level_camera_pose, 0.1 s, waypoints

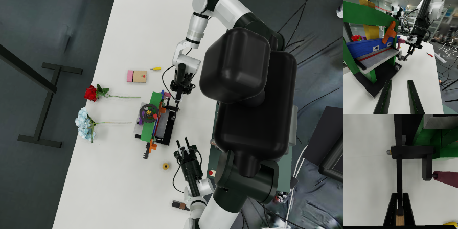R 50 1181 392, -7 96 -29, -97 0 23, 10. L 57 1127 118, -27 26 93, 93 -17 32, 30. Camera 1250, 0 97 22, 100 0 0
R512795348493596471403500523010 L514782279473526593593483532030

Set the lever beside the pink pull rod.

R511795348493595471403499523000
